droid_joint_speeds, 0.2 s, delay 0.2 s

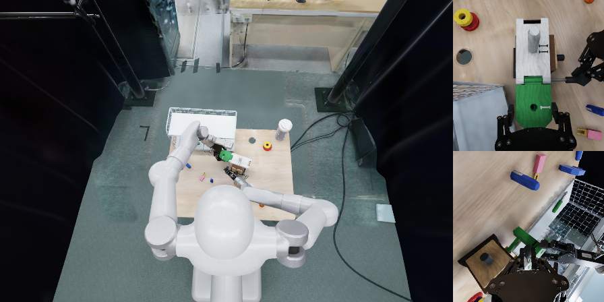R joints 37 37 -88 -103 -62 27 30, 398 10 108, 64 45 -63, 23 67 71, 11. L joints -67 9 92 -29 -23 -8 -68, 502 42 108, -14 -48 -87, -96 27 0, 67. Camera -17 -4 1415, 38 2 -92, 3 -100 -1

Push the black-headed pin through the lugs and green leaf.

[0.02, 0.00, 0.02, 0.04, 0.03, -0.04, -0.02, 1.00, 0.00, 0.00, 0.00, 0.00, 0.00, 0.00, 0.00, 0.06]
